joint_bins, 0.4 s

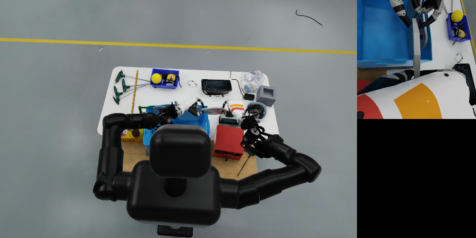R joints 70 -66 4 112 -71 -18 -26, 459 -219 314, 28 66 -69, 94 -5 34, 6, tips -40 134 182, -45 166 201, -47 126 145, -65 132 133, -87 137 128. L joints -86 8 9 -76 33 26 15, 466 -121 296, -5 -92 -39, 99 -10 12, 17, tips 36 110 196, 39 164 208, 41 119 149, 61 124 139, 84 127 136. Camera -169 -10 1284, 50 2 -87, 6 -100 2

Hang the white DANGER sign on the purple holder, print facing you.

128 128 128 128 128 128 128 0 128 128 128 128 128 128 128 128 128 128 128 128 128 128 128 131 125 124 130 132 127 132 0 128 131 128 128 124 127 128 128 128 128 128 128 128 128 128
